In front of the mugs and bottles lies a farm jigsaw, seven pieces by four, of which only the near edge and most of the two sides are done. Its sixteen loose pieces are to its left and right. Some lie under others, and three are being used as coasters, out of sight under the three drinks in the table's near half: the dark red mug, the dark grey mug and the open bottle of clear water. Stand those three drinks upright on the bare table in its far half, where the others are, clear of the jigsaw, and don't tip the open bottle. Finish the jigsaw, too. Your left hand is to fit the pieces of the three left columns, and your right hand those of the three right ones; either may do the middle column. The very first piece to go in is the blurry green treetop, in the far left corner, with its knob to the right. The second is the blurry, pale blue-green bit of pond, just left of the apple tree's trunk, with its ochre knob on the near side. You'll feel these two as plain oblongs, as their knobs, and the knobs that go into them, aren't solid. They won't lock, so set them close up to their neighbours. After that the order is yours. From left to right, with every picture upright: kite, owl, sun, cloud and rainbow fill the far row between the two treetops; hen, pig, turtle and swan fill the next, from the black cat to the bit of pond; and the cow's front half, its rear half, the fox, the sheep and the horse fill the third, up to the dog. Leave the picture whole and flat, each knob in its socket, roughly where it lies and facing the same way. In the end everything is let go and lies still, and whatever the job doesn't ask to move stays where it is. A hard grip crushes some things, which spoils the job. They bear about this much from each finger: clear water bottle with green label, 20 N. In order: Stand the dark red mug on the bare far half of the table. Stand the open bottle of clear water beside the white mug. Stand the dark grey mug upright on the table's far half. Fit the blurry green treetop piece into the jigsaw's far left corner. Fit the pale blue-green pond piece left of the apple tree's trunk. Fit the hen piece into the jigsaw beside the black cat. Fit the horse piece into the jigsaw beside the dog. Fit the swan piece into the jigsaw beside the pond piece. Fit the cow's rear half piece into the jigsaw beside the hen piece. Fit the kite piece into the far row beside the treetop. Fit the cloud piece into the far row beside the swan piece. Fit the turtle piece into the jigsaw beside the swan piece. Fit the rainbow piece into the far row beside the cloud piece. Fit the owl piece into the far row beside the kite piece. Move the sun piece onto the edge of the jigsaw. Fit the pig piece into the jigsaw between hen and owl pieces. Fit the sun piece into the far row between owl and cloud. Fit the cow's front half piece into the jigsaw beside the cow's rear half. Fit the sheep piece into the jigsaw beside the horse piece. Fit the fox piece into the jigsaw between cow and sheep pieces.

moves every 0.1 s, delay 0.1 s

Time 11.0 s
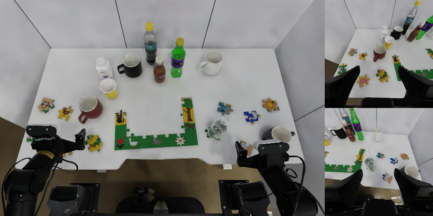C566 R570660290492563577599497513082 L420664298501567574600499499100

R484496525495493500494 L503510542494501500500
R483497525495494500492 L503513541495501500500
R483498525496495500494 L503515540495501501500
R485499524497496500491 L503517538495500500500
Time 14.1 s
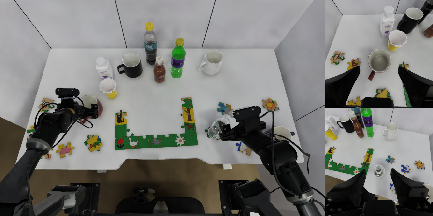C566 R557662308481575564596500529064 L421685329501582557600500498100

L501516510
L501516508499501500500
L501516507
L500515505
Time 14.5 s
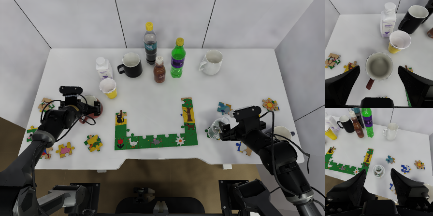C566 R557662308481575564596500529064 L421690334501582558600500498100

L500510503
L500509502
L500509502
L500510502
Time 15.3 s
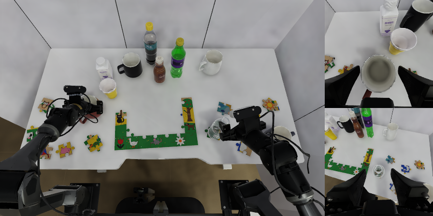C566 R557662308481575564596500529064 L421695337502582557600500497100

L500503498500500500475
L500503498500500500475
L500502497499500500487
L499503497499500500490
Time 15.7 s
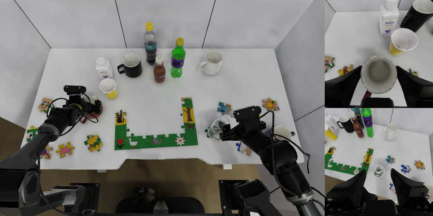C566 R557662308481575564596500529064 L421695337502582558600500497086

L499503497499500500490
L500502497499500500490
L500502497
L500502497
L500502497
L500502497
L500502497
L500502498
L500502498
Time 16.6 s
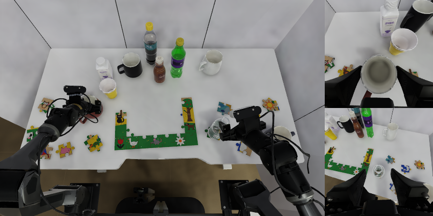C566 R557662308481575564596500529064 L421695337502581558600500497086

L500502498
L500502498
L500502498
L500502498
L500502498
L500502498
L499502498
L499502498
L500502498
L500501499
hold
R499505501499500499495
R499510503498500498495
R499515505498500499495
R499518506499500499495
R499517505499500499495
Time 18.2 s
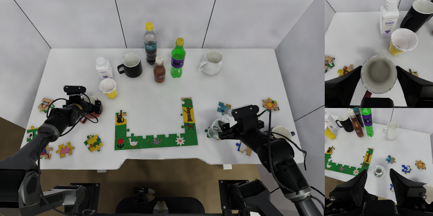C566 R556665310481575563596500529057 L421695337502581558600500497086

R499514504500500499495
R500510502500500499495
R501510502500500499495
R501510502499500499495
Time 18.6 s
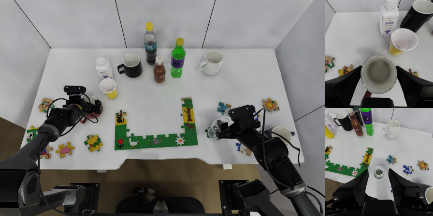C566 R555668311481575563596500529050 L421695337502581558600500497086

R500511503499500499495
R500511503499500499495
R500510502
R501507500
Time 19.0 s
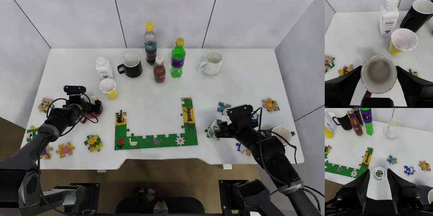C566 R555670312481575563596500529044 L421695337502581558600500497086

R502505499
R502504499500500499495
R502504498500500499495
R501504498499500499495
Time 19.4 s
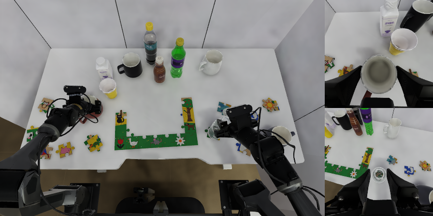C566 R555671313481575563596500529040 L421695337502581558600500497086

R501502498499500499495
R501501499500500499495
R501501499500500499495
R501501499500500500495
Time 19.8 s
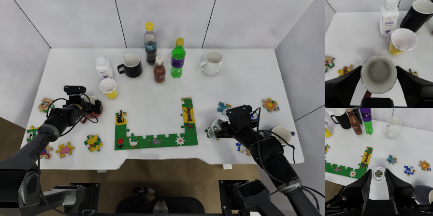C566 R556671312482576563596499529033 L421695337502581558600500497086

R500500499500500500495
R499500499500500500495
R499500500500500501495
R500500500500500500495
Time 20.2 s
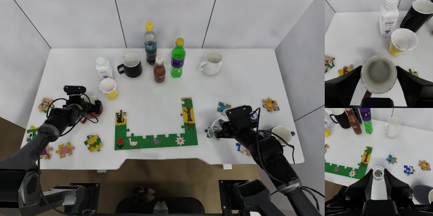C566 R556672312482576563596499529027 L421695337502581558600500497086

R500500500500500500495
hold
hold
R500500500500500500508
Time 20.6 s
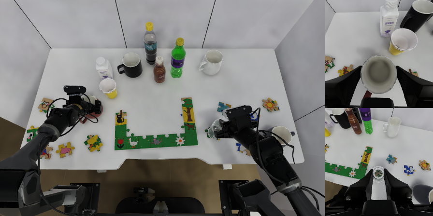C566 R556672312482576563596499529026 L421695337502581558600500497086

hold
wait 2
R500495500 L500497499
R500491500 L500493499
R499485506 L499488501
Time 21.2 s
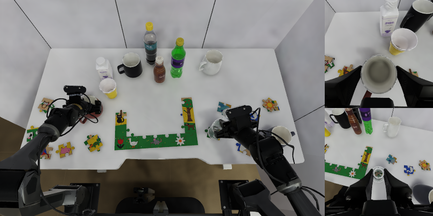C566 R556671312483576562596499529026 L421695337502582558600500497086

R497479513501501501500 L499482503502499500490
R495478526503501501500 L497476508504498499490
R493479535505501502500 L495470515507497499490
R493483540505501502500 L491467524509497499490
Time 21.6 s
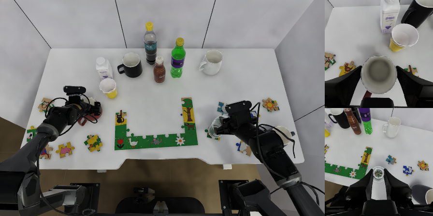C566 R555669316484578560596498528026 L420695334501586551600501498086

R492484543506501502500 L489464532511496499490
R492483544506501502500 L487464540513495499490
R492483545507501502500 L487466544514494499490
R493483545507501502500 L486469544514494499490
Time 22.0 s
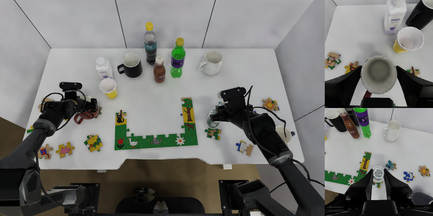C566 R553669328485579559596498527026 L416692338499587550600501501086

R494484545506501502500 L486470544513495499490
R495483545506502502500 L485471544513495499490
R497483545506502502500 L485470544514495499490
R500484545507503502500 L485470544514495500490
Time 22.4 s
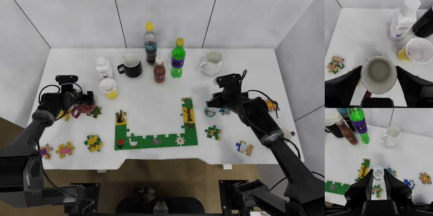C566 R551669339486579560597499525026 L412692344497587550600501505086

R502484545507503501500 L485470544514495500490
R509485542506505501500 L485469544514495500490
R515485540506506501500 L484469543514495500490
R521485537506507501500 L484469543514496500490
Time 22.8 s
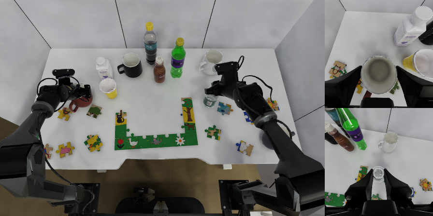C566 R552670350488579560598499521026 L408692351495587550600501509086

R524484535506508501500 L483469543514496500490
R527484532506508501500 L483468543514496500490
R528484531506508501500 L484468543514496501490
R530484529506508501500 L484468543514496501490
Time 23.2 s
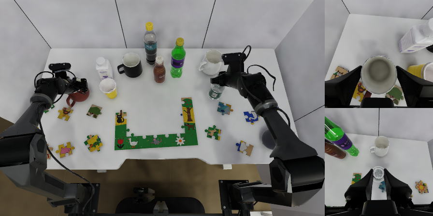C566 R562670361494578562599498511026 L403692359493587550599501513086

R530484527506507501500 L484468543514496501490
R530483526506507500500 L482469543514496501490
R531483526506507500500 L482470542513496501490
R531484526505507500500 L483473541513496501490
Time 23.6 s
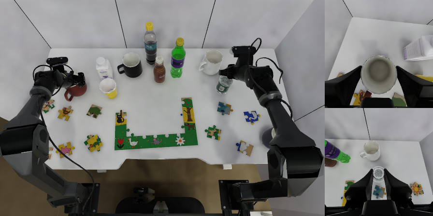C566 R570670367499578563600499504026 L399693365492587549599501515086

R531486525504507500500 L484475540512496501490
R521487518504505500500 L488473534513497501490
R517489517504504500500 L489474532513497501490
R515490517504503500500 L489477530512497501490
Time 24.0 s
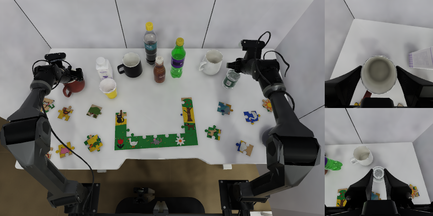C566 R579670374504578563600498496026 L395695371491587549598501517086

R513489515504503500500 L491477528512497501490
R509490511504502500500 L492481525511498501490
R505491507504501500500 L493485523510498501490
R503489506505500500500 L493484521510498501490
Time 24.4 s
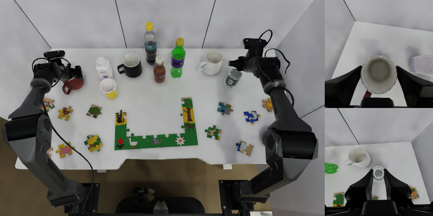C566 R582672376505578562600498494026 L394695374490586550598501518086

R503492506505500500500 L494487519510498501490
R503494506505500500500 L494490517509498501490
R502495506504500500500 L495492517509498501490
R502498505504500500500 L495495516509498501490
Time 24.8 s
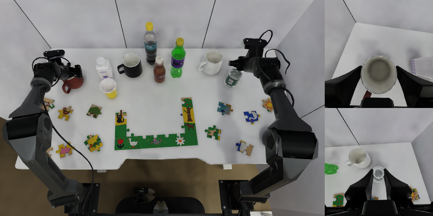C566 R582672377505577563600499494026 L393695375490585551598501518086

R502501504503500500500 L495497515508498501490
R502503503 L496500514508498501490
R502503502 L496499513507499500490
R502503501 L496499512506499500490
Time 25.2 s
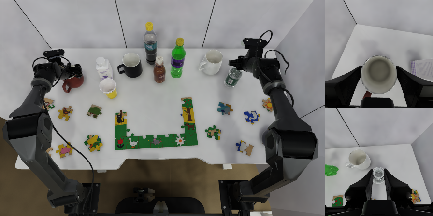C566 R582672378505575566600499494026 L393695377489584553598500520086

R502503500 L496499510505499501490
R502503499 L497499510505499501490
R502503499 L496499510505499501490
R502503499 L497499511505499501490
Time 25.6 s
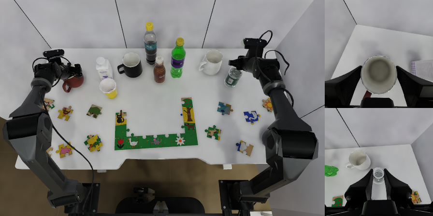C566 R582672378505575566600499494026 L393695377489584554598500519086

R501503499 L497499509505499501490
R501503499 L498499506503499500490
R501502499 L498499504
R501502499 L498499504
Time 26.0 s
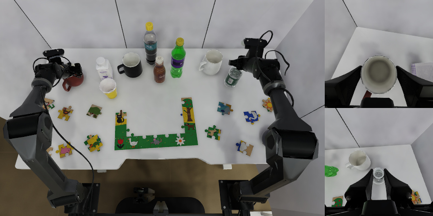C566 R582672378504575566600499494026 L393695378489582556598500520086

R501502499 L498500504
R501502499 L498500504
R501502499 L498499503
R500502499 L498499503
R500502499 L498500503
R500502499 L498500503
R500502499 L498499503
R500502499 L498499503
R500502499 L498499503
L498499503
L498499503
L499500503
R500501499500500500535 L498499503502500500514
R500500499500500500535 L499498503502500500514
R500495501501500500522 L499496503502500500510
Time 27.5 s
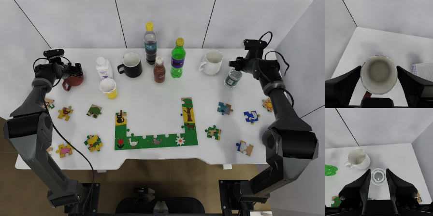C566 R582674377504577564600499494048 L392697378489583555598500520094

R499487505503500499500 L500487504503500501500
R498478499504500499500 L501473500504500501500
R497470492504500500500 L502465494505500501500
R496461484505500500500 L504455486505500501500
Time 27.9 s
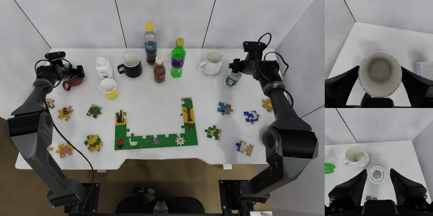C566 R583675376505578562600498494060 L392699377489584553598500520099

R495456479505500500500 L505448482505500501500
R494456476504500501500 L505446480505500501500
R494457475504500501500 L505447479504500501500
R495468484504500501500 L504459486504500501500
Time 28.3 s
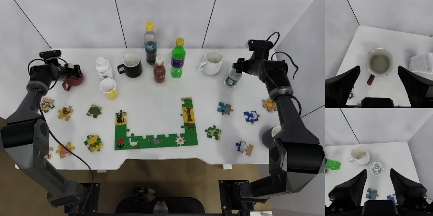C566 R583665369506577563600498494060 L394689371489584554598500520099

R496478492504500501500 L502470493504500500500
R496486499504500501500 L501478498504500500500
R496488500503500501500 L501481500504500501500
R496487501504500501500 L501480500504500501500
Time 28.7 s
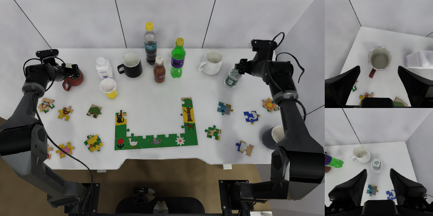C566 R583661365506578563600498494060 L394685368489584554598500520099

R496487502504500501500 L501480501505500501500
R497487502504500501500 L500483501504500501500
R498490503503500500500 L500489501
R498493503 L500494501
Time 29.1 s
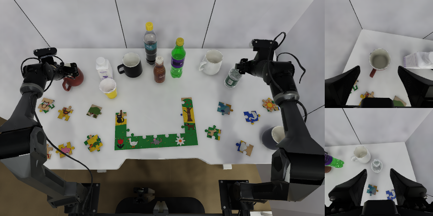C566 R583659365506576564600498493060 L394681368489582556598500520099

R498495502 L500497501
R499498501 L500498501
L500498501
L500498501
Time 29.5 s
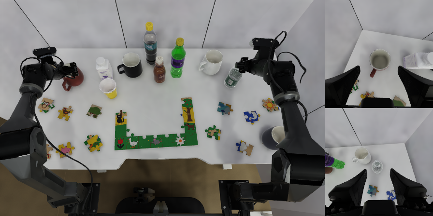C566 R582658365506576565600498493060 L394680368488582556598500520099

hold
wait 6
R505505488499503500508 L504505492498503499496
R511510475499506501508 L508510484495506499500
R516516464498509500513 L510515476492508499492
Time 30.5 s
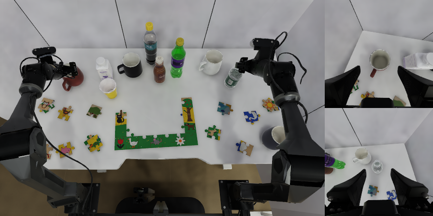C566 R582658363506575566600500492067 L395680367489582557598501518096

R519519461497510500509 L512519472491509498494
R521519461497511500512 L513521471490509498493
R522518461497511500509 L513521471490509498495
R522518461497511499513 L513521472490509498492
